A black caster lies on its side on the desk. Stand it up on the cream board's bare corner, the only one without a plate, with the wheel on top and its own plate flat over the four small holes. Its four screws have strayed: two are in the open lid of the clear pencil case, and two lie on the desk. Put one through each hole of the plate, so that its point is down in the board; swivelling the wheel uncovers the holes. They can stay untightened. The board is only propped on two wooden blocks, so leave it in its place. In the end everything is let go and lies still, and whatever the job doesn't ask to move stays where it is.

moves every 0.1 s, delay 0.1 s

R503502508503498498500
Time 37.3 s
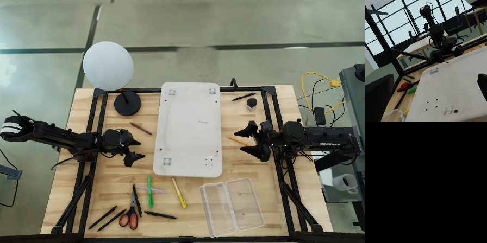C564 R552704330400495493492543590080 L448749335578562510461535585080

R506503517505496495500
R510505525508493492500
R512505530510492491500
R510504525509493492500
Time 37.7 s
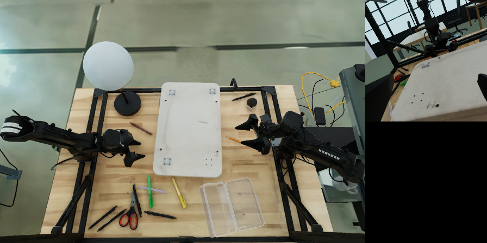C564 R554705339401503488490537593080 L448749335578562510461535585080

R510503524509494492500
R511506530510494491500
R510504526509494493500
R510504525509494493500
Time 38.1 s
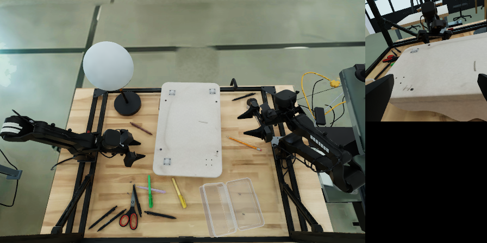C564 R558707350403517481485525596080 L448749335578562510461535585080

R512507530510494491500
R511505525510494493500
R512507524509494492500
R515509529510494491500
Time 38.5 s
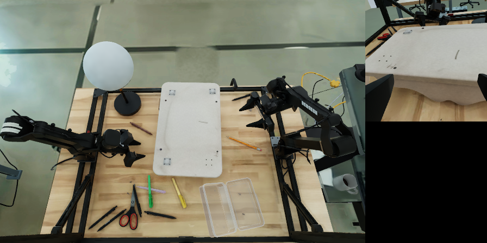C564 R562710360408530475479515597080 L448749335578562510461535585080

R513508523509494493500
R513510522509494493500
R516512526511493492500
R514509521510494493500
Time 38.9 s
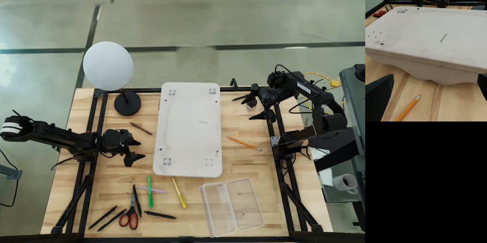C564 R567714371414543472471504596080 L448749335578562510461535585080

R514510520510494494500
R517513523511492493500
R515511519510493494500
R516512518509493495500
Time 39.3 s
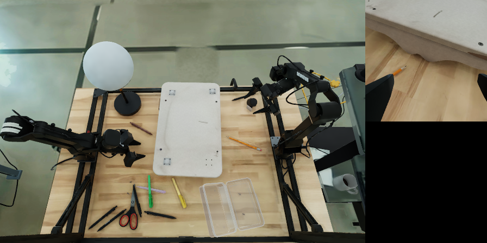C564 R574718380421554471461492592080 L448749335578562510461535585080

R519515521511492494500
R516512518510493495500
R516513516510493496500
R520516520511492496500
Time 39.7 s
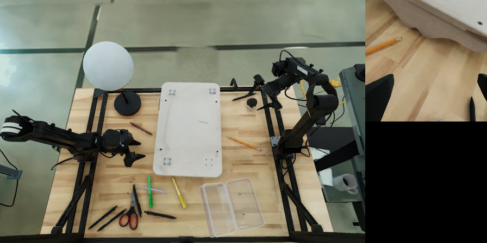C564 R580723387428563472452483586080 L448749335578562510461535585080

R518513517510493497500
R517513516510493497500
R518514518511493497500
R518515518512493497500
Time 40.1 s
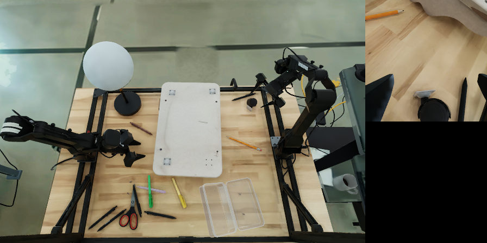C564 R587729394433570474442474577080 L448749335578562510461535585080

R509508509506496499500
R507506507504497499500
R508506508505497499500
R509507509506497500500
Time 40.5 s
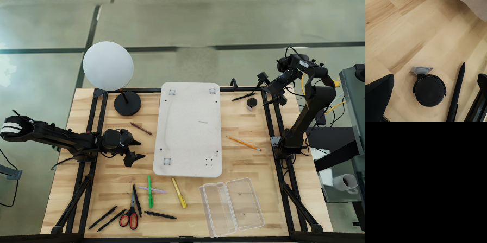C564 R591733399436573477437467570080 L448749335578562510461535585080

R508506507504498500500
R505505505503498500500
R504503505503498499500
R504503504
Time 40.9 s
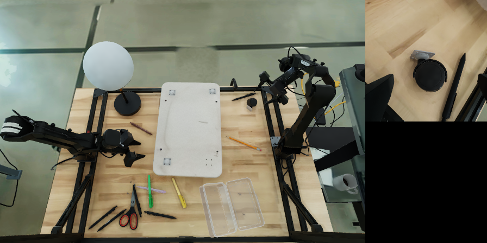C564 R594735402437575479435463566080 L448749335578562510461535585080

R504503503502499500500
R503503502
R503502503502499500500
R503502503502499500500
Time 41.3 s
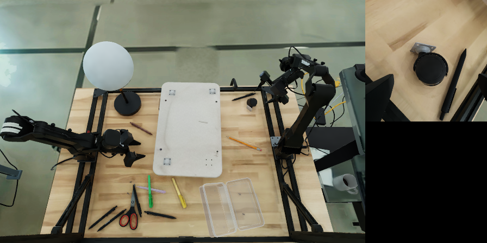C564 R595737403437575480434461564080 L448749335578562510461535585080

R502501502
hold
hold
hold
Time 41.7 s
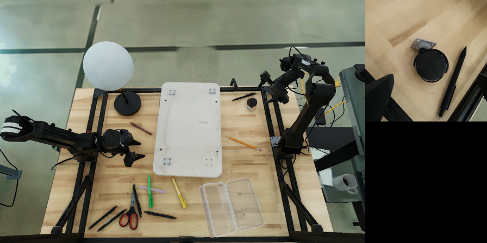C564 R596737404437576481433460563080 L448749335578562510461535585080

R494510499500500500487
R489518500500500500487
R491516500500500500492
R492512499500500500494
